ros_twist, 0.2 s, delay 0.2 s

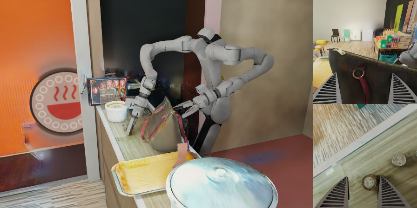R 550 34 32, 41 8 -91, -47 -83 -29, 70. L 305 260 217, 94 -1 -34, -2 -100 -1, 119. Camera 964 1690 840, -32 -88 -34, -94 34 0

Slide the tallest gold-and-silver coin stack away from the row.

right_twist: {linear: {x: -0.024, y: -0.044, z: 0.186}, angular: {x: 0.00, y: 0.00, z: 0.00}}
right_gripper: {position: 0.070}
left_twist: {linear: {x: 0.000, y: 0.000, z: 0.000}, angular: {x: 0.00, y: 0.00, z: 0.00}}
left_gripper: {position: 0.119}
